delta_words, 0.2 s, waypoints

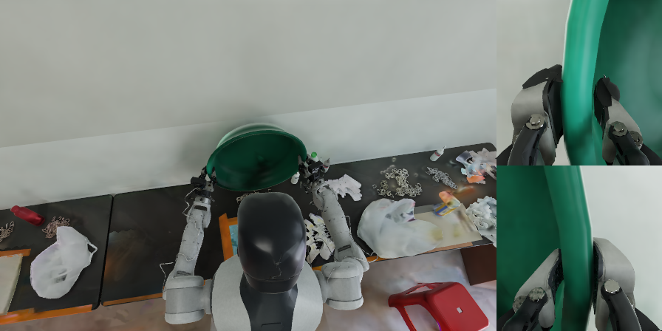R 248 1101 767, -45 -34 83, 88 -1 47, 19. L -207 1103 696, 20 -34 92, 98 2 -21, 21. Camera 1400, -2 84 54, 100 2 0

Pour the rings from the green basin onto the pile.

R down 1 near 8 tipaway 2 close 19 L right 1 down 3 near 7 tipaway 1 close 21
